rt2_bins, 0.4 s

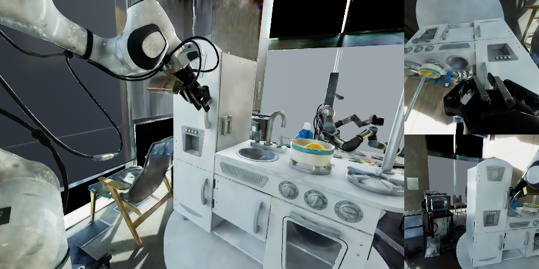R 501 -44 633, 63 -19 -75, 30 95 1, 39. Camera -84 -362 699, 85 46 -24, 48 -87 3

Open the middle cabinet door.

0 121 108 96 129 148 125 140
